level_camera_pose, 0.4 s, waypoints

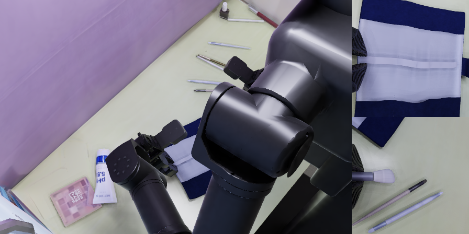R 162 1203 661, -41 88 23, 48 0 87, 15. L -11 1203 462, 37 90 22, 50 0 -86, 11. Camera 1220, 0 89 46, 100 0 0
R540801415459588523548500587015 L497801365537590522550500414011

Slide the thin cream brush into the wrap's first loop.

R540803415459588522548501588030 L497801365537590521551500414000
